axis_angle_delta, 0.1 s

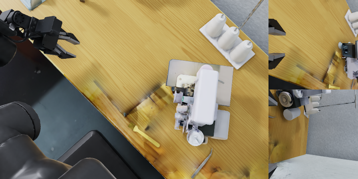R 252 -226 169, 95 15 -28, 16 -99 2, 107. L 253 411 78, 41 -54 -74, -81 -58 -3, 39. Camera 165 18 1053, 15 16 -98, 74 -67 0

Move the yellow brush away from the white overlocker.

left position: -0.4 -1.7 0.0; rotation: 0.30 0.31 -0.90 1.6; gripper: 3.9
